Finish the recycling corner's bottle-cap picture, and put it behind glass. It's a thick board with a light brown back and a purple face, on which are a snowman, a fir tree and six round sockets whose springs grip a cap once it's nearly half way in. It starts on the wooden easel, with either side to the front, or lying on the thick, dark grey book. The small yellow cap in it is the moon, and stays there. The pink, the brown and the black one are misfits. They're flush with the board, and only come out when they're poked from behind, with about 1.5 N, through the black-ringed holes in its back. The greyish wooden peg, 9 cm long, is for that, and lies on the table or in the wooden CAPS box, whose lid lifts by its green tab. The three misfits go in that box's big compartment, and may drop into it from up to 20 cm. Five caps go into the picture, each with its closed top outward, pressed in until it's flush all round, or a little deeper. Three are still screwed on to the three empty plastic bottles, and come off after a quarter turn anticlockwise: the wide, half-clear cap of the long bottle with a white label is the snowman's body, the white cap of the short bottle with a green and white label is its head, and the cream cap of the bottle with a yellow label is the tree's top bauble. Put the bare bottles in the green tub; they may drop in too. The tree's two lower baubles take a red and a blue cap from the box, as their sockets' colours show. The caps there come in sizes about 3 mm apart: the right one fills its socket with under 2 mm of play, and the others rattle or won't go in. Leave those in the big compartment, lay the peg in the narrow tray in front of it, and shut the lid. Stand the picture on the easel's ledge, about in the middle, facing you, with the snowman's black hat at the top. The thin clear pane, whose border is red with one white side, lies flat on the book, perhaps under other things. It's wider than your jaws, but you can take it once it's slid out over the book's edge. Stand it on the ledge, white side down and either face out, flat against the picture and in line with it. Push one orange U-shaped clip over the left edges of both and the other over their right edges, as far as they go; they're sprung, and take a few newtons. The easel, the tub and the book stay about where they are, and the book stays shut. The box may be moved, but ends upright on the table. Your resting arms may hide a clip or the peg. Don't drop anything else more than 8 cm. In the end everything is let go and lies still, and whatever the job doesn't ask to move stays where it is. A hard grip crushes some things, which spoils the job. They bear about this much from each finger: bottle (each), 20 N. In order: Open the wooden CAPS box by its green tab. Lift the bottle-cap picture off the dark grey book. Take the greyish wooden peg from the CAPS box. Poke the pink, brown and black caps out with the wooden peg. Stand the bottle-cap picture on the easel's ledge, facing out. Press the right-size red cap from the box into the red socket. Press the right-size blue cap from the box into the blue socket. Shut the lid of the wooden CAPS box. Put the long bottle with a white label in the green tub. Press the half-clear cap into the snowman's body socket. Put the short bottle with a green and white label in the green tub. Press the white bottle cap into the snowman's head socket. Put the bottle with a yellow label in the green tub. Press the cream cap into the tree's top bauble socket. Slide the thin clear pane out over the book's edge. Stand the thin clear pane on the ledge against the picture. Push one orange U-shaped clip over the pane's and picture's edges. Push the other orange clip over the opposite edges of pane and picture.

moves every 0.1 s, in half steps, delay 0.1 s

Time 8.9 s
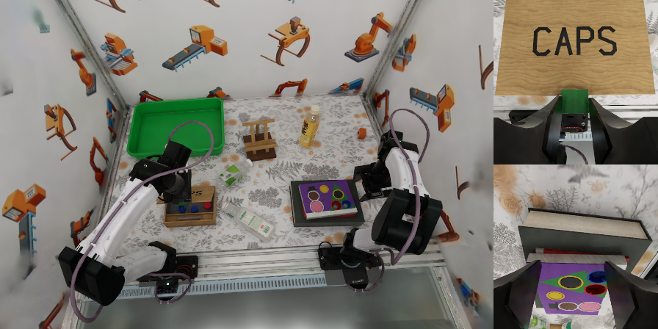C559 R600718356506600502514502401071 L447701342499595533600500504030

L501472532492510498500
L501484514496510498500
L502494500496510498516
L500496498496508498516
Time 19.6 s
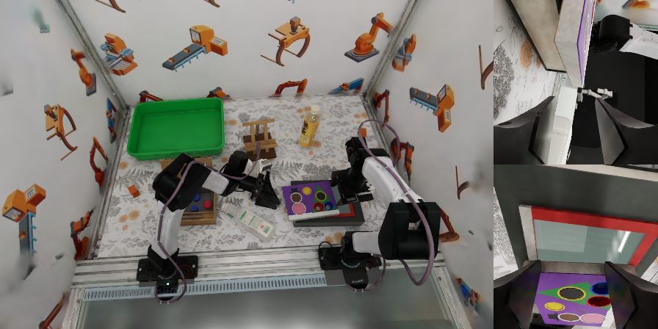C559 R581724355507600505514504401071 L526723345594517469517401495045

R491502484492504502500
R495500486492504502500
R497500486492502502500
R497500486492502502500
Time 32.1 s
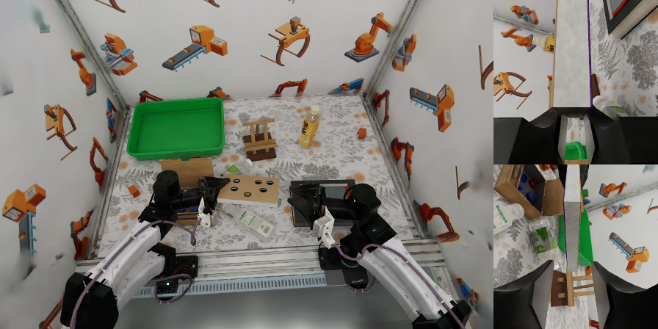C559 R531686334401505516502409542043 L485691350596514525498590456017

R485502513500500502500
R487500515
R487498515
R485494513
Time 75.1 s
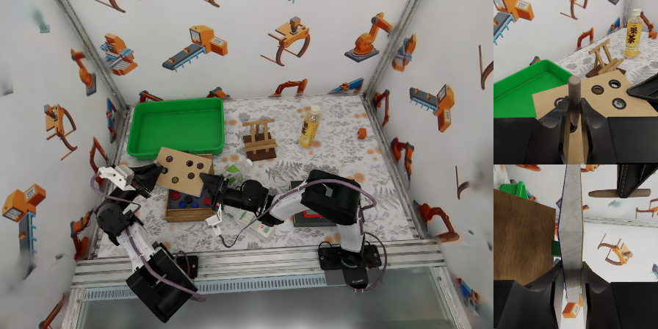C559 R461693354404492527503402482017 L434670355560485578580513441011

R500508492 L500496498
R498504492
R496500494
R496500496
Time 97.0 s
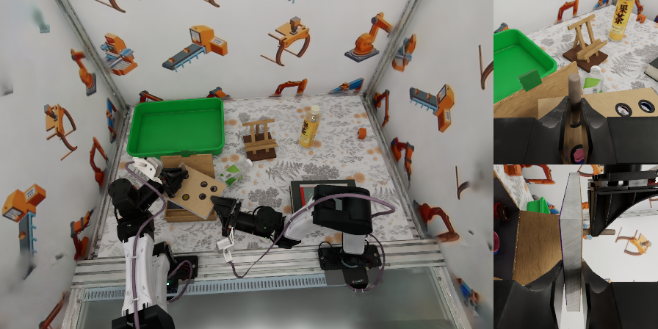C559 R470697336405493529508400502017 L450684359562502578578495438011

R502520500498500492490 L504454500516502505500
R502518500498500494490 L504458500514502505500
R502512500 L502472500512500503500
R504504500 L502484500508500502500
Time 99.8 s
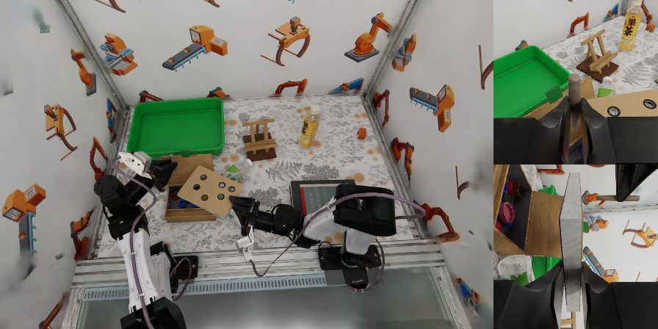C559 R487698337404497528505400507017 L444673360560497580580503440011

R547480476438462503490 L508500492494506498500
R545492478434462497490 L506500494494506498500
R543492476432460495490 L493550518462492506500
R543486474430460495490 L478602543431480517500
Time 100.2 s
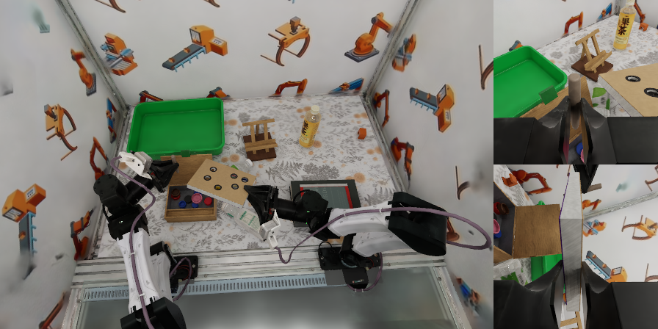C559 R498684338403488519517406529017 L445673359562498578578501438011

R541472474430458495490 L492638542418484536500
R539454474430458497490 L505664522419492554500
R541432478432458497490 L517658483433508569500
R545424476432458495490 L516634461444520578500
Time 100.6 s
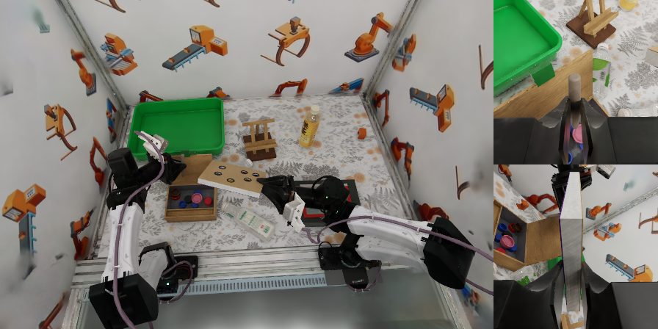C559 R508673339402486510517417554017 L448690366560535572579487440011

R549418482436462491490 L506610448456530580500
R549416484438464489490 L501598442460536580500
R544422500450476490490 L489588433464540578500
R539428516460490490490 L481576429466546579500
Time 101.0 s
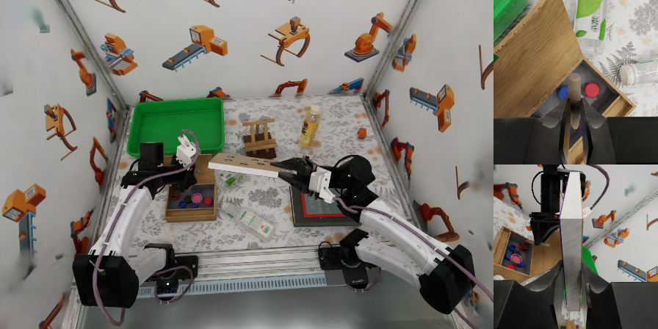C559 R518654342401483502514430570017 L455705360553570548569496428011

R520466511466492490490 L471562429468550577500
R504496504470492491490 L465550430471554575500
R494522498472490489490 L459538432473556573500
R494524502474494491490 L455530436475558573500
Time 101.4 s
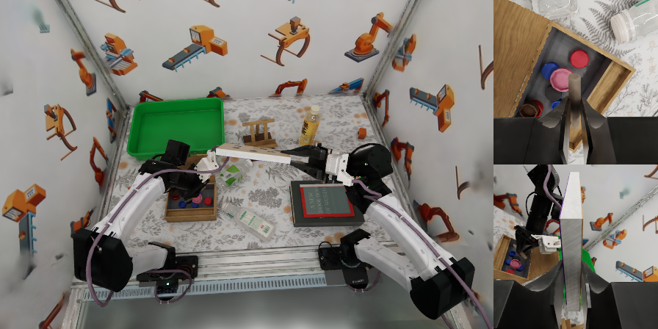C559 R522644343401483501512434574017 L456713352536590524548504412011

R494518502478496491490 L458522448479558567500
R496516504480498493490 L464516460483558561500
R496512504484498493490 L468518464484550549500
R498508502488498495490 L470522467484544541500
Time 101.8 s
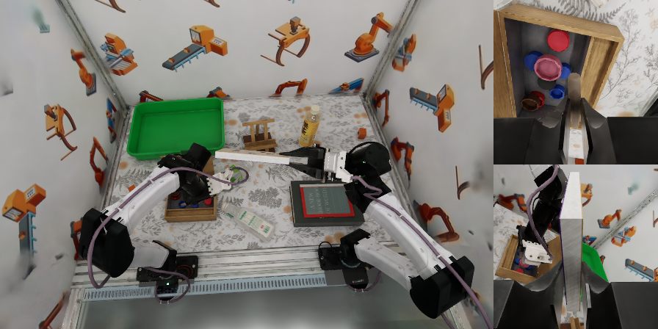C559 R522646343401486501509438578017 L455716346515598509520505402011

R498506502492500498490 L469526473489530532500
L471530481491520524500
L471530481491512518500
L471532479491510518500
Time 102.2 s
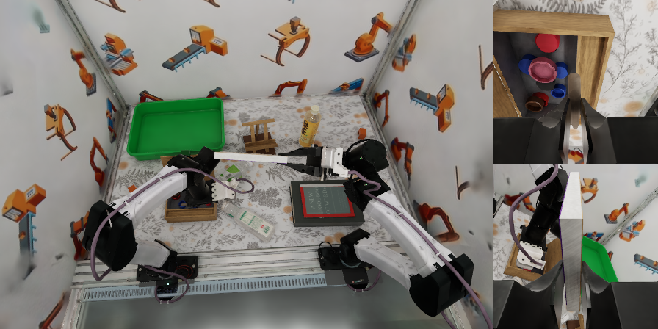C559 R521648343401488501508442581017 L455718345507600504508504400011

L475526481493508516500
R500496500 L479520487495508514500
L481518487495506512500
R502496502 L481518487495506512500
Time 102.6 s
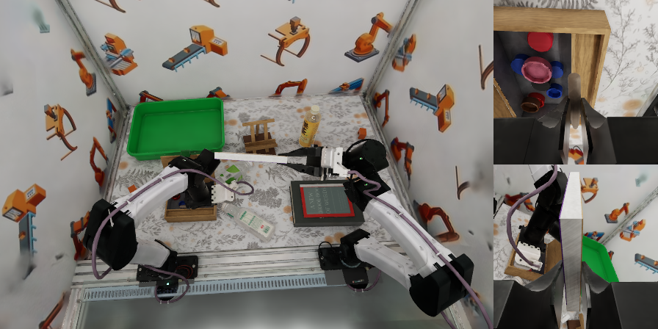C559 R521648343401488501507442581017 L454720343505600503507502400011

R502496502 L482518489495506512500
R502496502 L484514491496506510500
L490508496498506506500
L494502498
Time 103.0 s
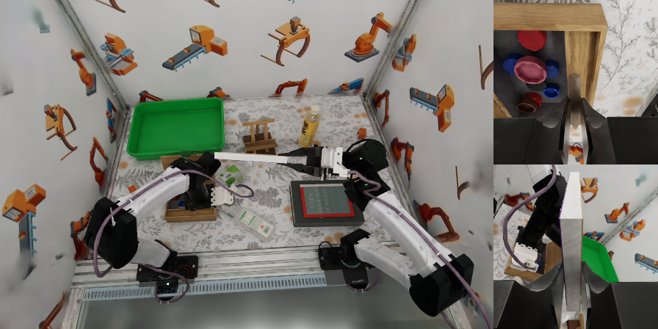C559 R521648343401488501507442581017 L453722342501600501505501400011

hold
hold
hold
hold
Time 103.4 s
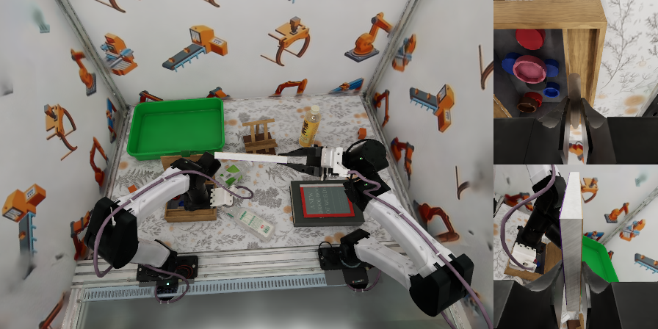C559 R521648344401488501508442581017 L452722342500600501503501400011

hold
hold
hold
hold
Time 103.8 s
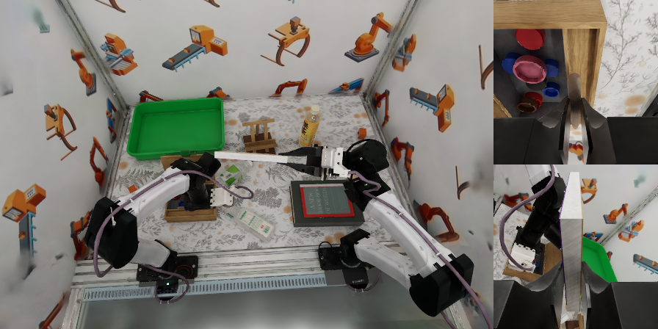C559 R521647344401488501508442581017 L452722342500600501503501400011

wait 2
L498506496
L498512494500498498500
L498514494
L502512502
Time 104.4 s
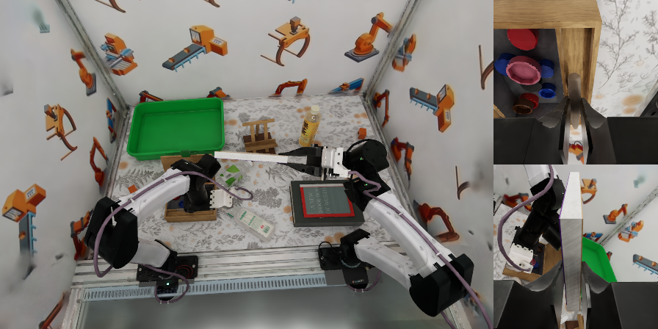C559 R521647344401488501508442581017 L451724341499600499503499400011

L504510508504498496500
L506510510506498496500
L504512508504498496500
L504514506
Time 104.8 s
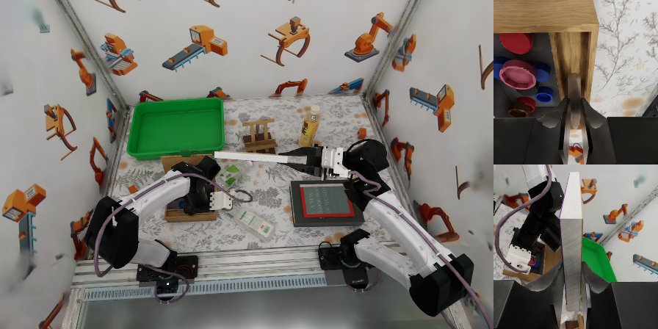C559 R521647344401488501508442581017 L451726340499600499503499400011

L504508506
L504504508
L504502508
L504500506
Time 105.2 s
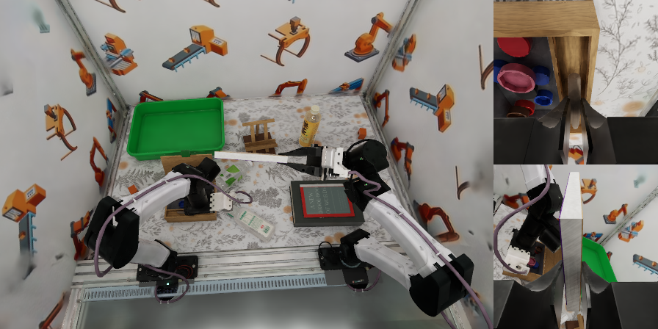C559 R521647344401488501508442581017 L451727340499600499503499400011

L504500506
L502500506
L502500506
L502500504
hold
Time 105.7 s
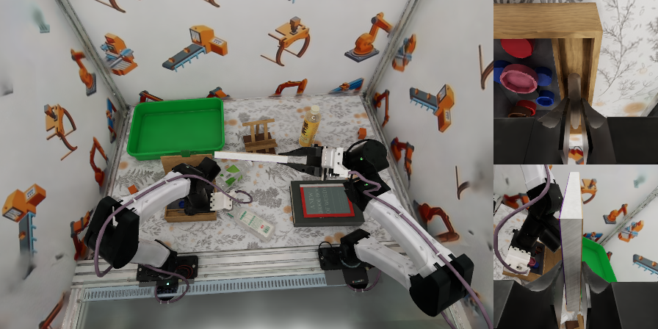C559 R521647344401488501508442581017 L451727341500600500503500400011

L502500500500500498514
L502500500500500500506
hold
hold
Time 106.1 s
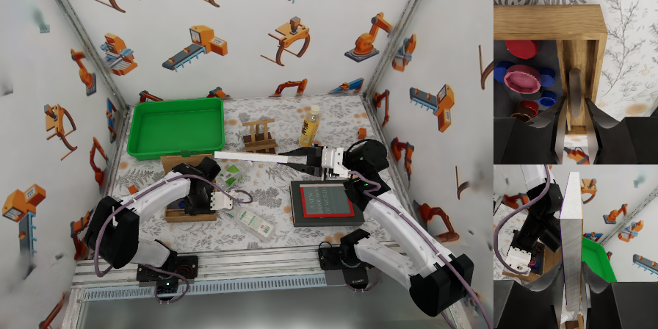C559 R522647344401487501508442581017 L452727341500600501503501400018

hold
hold
hold
hold
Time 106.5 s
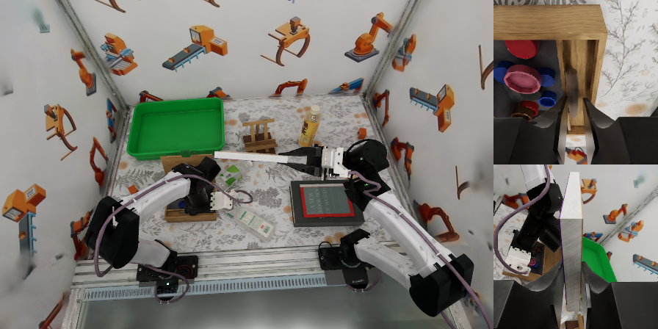C559 R522647344401487501508442581017 L451727341500600501503501400017

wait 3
L494480492496498502500
L493462486492500504500
L504442490496504492500
L518430499505508478500
L534422494512520459525
L545418488515530445525
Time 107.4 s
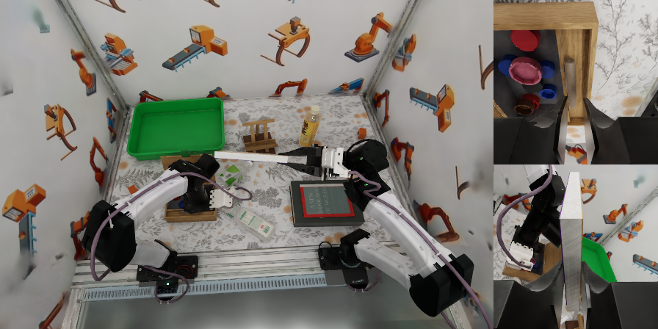C559 R522647344401487501508442581017 L453721341505600501502501400022

L555406485523544433513
L563398485529554425500
L561380485534556419500
L555366485536558416500
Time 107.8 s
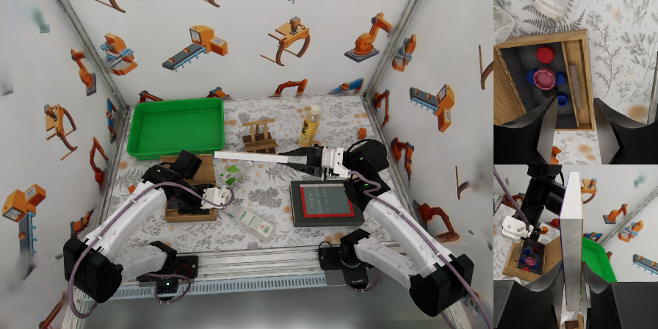C559 R522647344401487501508442581017 L458708339537592510488515402041

L546350502536544418500
L541340514536534420500
L545338524533526425500
L547342528529524431500
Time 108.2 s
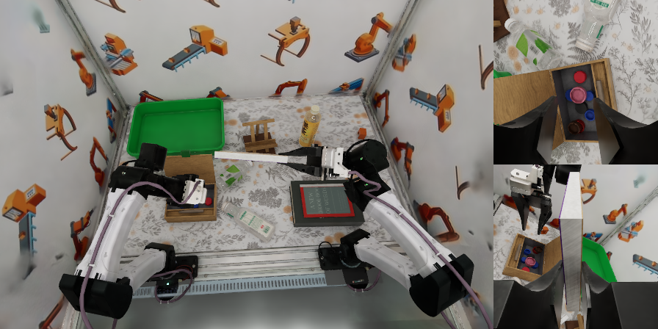C559 R522647344401487501508442581017 L461688342569570518486537408041

L553346530525524435500
L553346532523524437500
L546358538521522445500
L540368542518520453500
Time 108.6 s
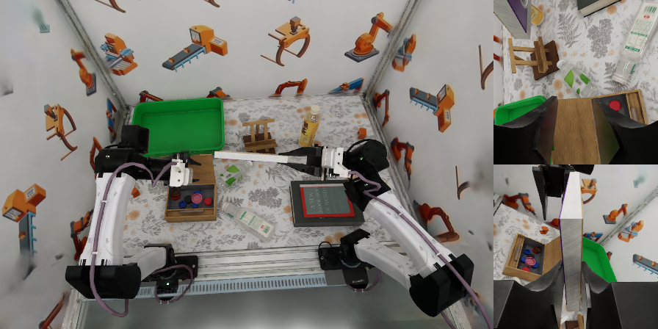C559 R522647344401487501508442581017 L466667349587545517491550414041

L551398528514522463500
L563430515509526470500
L552460502507522478500
L534466504509514484500
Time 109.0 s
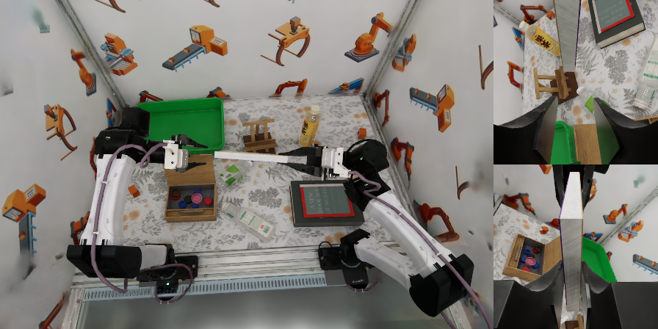C559 R522647344401487501508442581017 L473657354594531510490554416041

L514468509511504488500
L510470508508504490500
L510472506508504490500
L510472504508504490500
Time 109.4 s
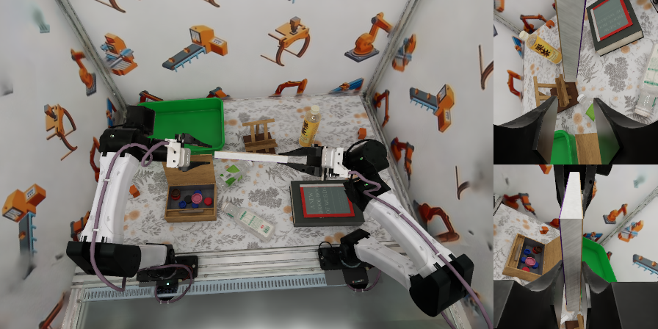C559 R522647344401487501508442581017 L475656354595529507490554417041

L508478504508502492500
L506484502506502494500
L502488500
L500492498
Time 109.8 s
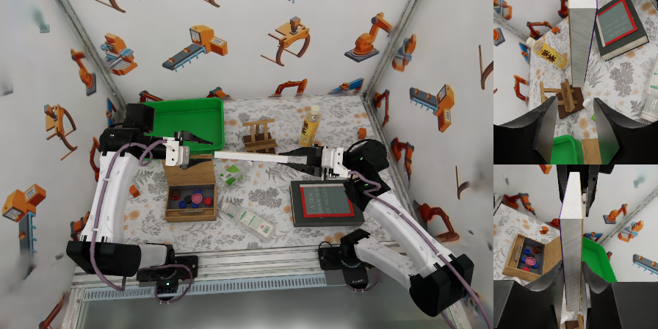C559 R522647344401487501508442581017 L476653355596525507491557418041

hold
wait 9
L502502500502498502500
L504502502504496504500
L506502500504496504500
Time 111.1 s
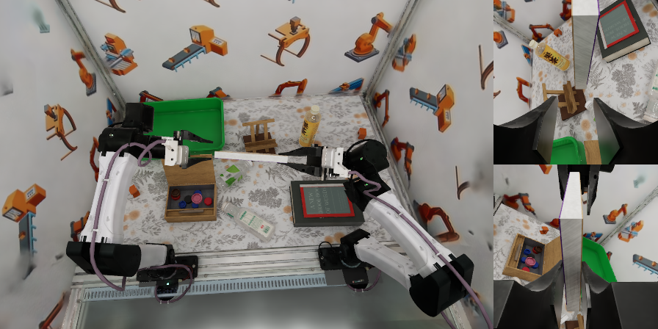C559 R522647344401487501508442581017 L476652355597524507491558419041

L508506498500494506500
L508512502498492506500
L506516504496492508500
L506514506496492506500
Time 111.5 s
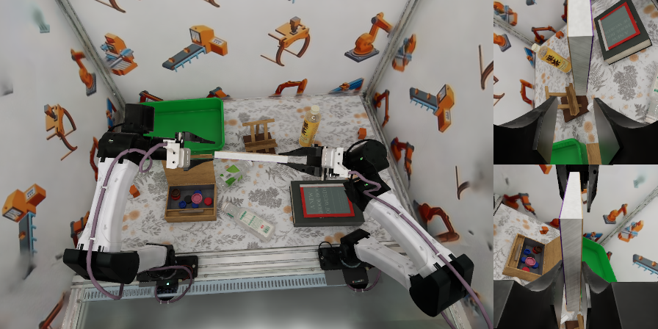C559 R522647344401487501508442581017 L478650353597525508491560421041

L506514508496492506500
L508514506496492506500
L510514506498492506500
L510514508498492506500
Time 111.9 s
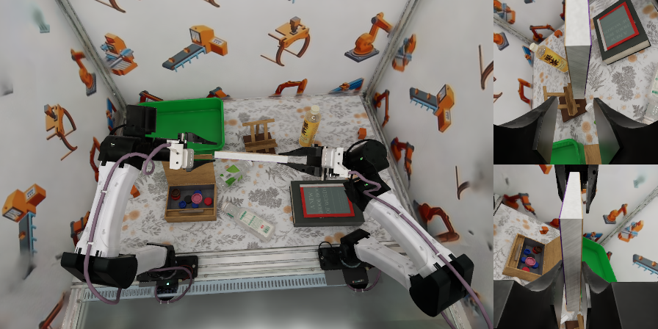C559 R522647344401487501508442581017 L479650352596526508491559420041

L510514510498492506500
L511514513498492504500
L511514513498492504500
L513514513500492504500
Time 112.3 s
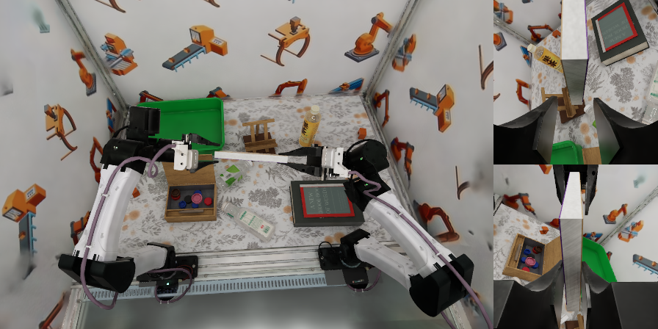C559 R522647344401487501508442581017 L481651352596527508490558419041

L515512515502494504500
L515512515502494502500
L515512517500494502500
L511512517500492502500
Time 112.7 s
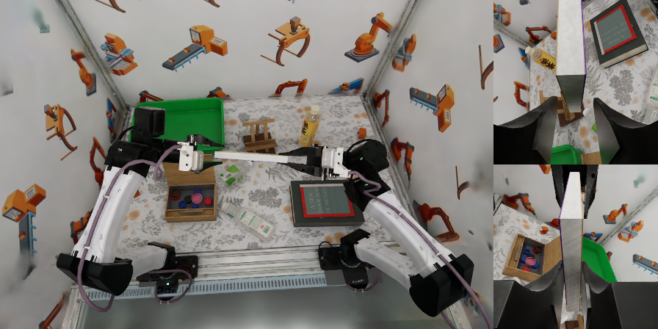C559 R522647344401487501508442581017 L484652351596527507489558419041

L511510515500494502500
L511514515500494502500
L513514513
L509514512
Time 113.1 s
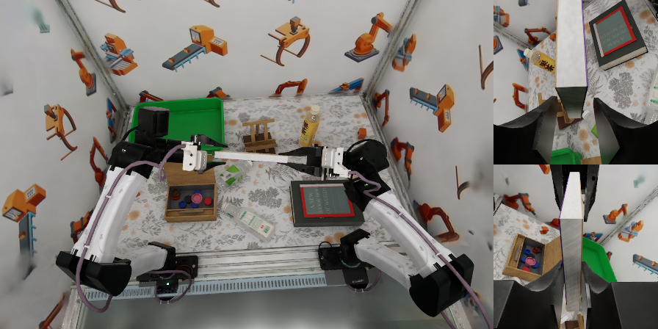C559 R522647344401487501508442581017 L486652351596527506489557419041

L505510514500494502500
L501506514502494502500
L499506514502494502500
L499506514502494502500
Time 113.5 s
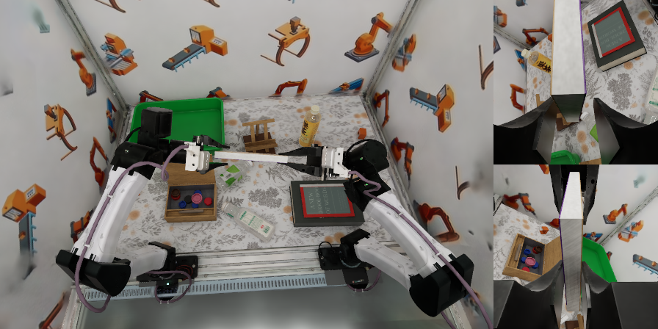C559 R522647344401487501508442581017 L487653351596527505489557418041

L499506514502494502500
L499506512502494502500
L500506508
L500504504
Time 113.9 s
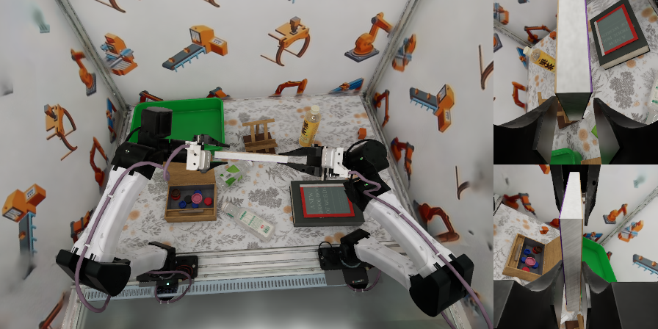C559 R522647344401487501508442581017 L487654353596528508490557419041

hold
hold
hold
L500500498500500500460
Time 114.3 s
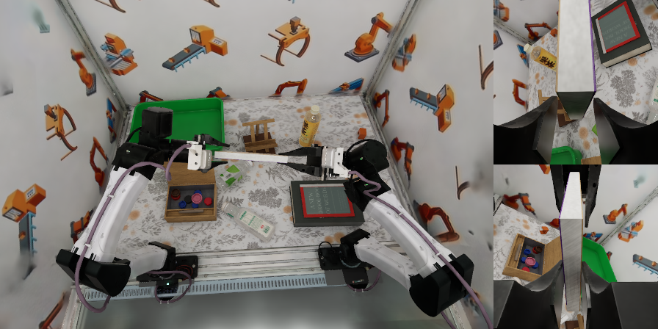C559 R522647344401487501508442581017 L487654353596528509491557419041

L500500498498500500460
L500500500498500500482
L500500498498502500484
L500500498498502500484
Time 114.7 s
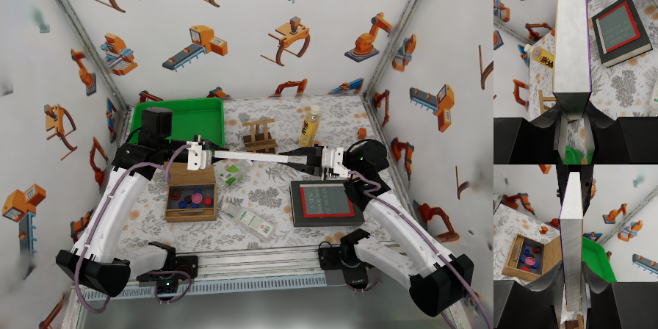C559 R522647344401487501509442581017 L487654353596528509491558419017

L500500498498500500484
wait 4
R498502498500498500521
R498502498500498500521
R498502498500498500517
hold
hold
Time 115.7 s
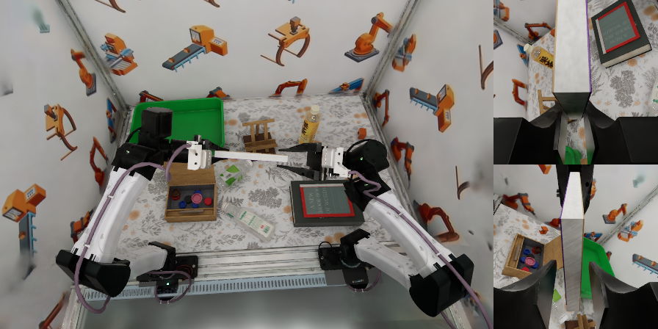C559 R522647344401487501509442581037 L487654353596528509491557418017

hold
hold
hold
hold
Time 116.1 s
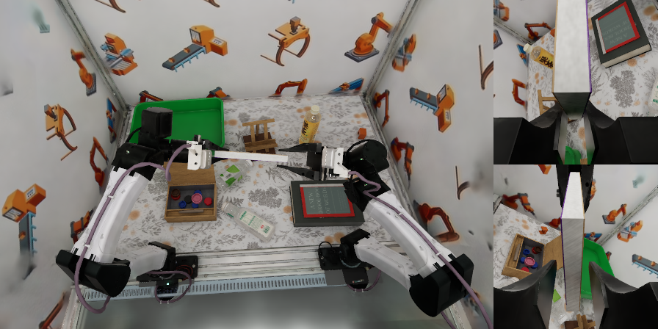C559 R522647344401487501509442581037 L487654353596528509491557418017

hold
hold
R530510499500504498500 L487506511494500500490
R558520497500506498500 L475510523488500499490
R587532524500524496500 L484530553474496497490
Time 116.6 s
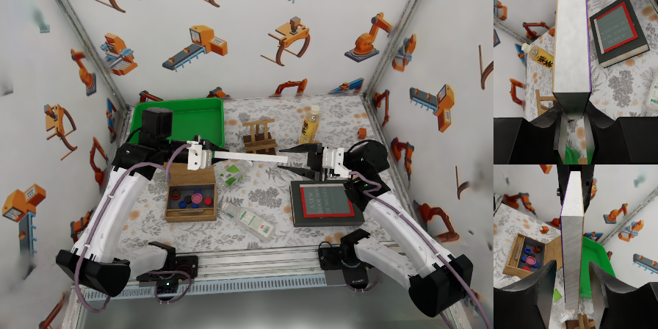C559 R524649344401488503509442581037 L486655353595529508491555417017

R594536540502534494500 L494544580464492494490
R593542558502538492500 L510560589454492492490
R591554570500540490500 L514562597452490492490
R589558576500536490500 L513556601454488490490
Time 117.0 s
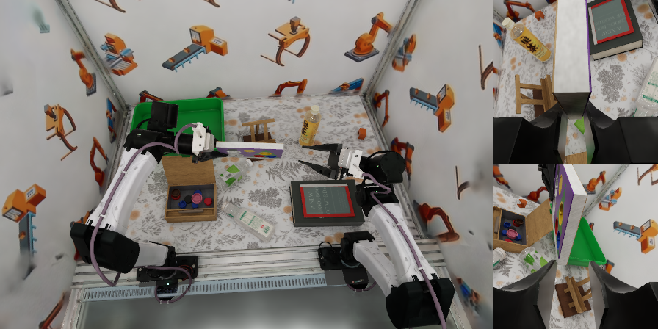C559 R540656353404491525525442577037 L486666364594532506494534406017

R588560580501534488500 L515550603456488490490
R581558578498526490500 L515546603457486488490
R571552569498522492500 L515548603457486488490
R542530540504512492500 L515552603454486490490
